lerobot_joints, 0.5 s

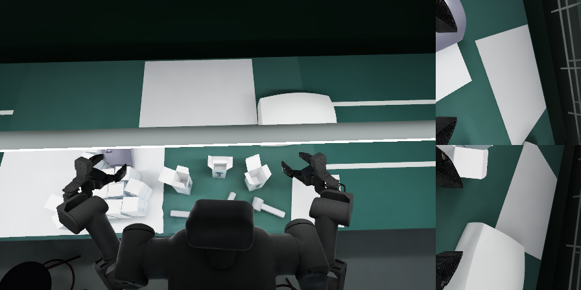R joints 25 -17 -31 -144 -1 59 53, 371 -327 298, 71 36 -60, 44 -90 -2, 85. L joints 12 16 44 -132 -15 53 -79, 377 433 336, 75 -33 -57, -41 -91 -1, 105. Camera 31 6 1362, 36 -1 -93, -3 -100 0
{"right_j1.pos": 24.8, "right_j2.pos": -16.9, "right_j3.pos": -30.8, "right_j4.pos": -143.5, "right_j5.pos": -0.7, "right_j6.pos": 58.8, "right_j7.pos": 53.4, "right_grip.pos": 81, "left_j1.pos": 12.2, "left_j2.pos": 16.0, "left_j3.pos": 43.5, "left_j4.pos": -131.8, "left_j5.pos": -15.4, "left_j6.pos": 52.6, "left_j7.pos": -78.6, "left_grip.pos": 100}

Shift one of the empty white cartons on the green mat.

{"right_j1.pos": 10.8, "right_j2.pos": -39.2, "right_j3.pos": -10.6, "right_j4.pos": -100.1, "right_j5.pos": -3.6, "right_j6.pos": 13.1, "right_j7.pos": 73.7, "right_grip.pos": 79, "left_j1.pos": 12.2, "left_j2.pos": 16.0, "left_j3.pos": 43.5, "left_j4.pos": -131.8, "left_j5.pos": -15.4, "left_j6.pos": 52.6, "left_j7.pos": -78.6, "left_grip.pos": 100}
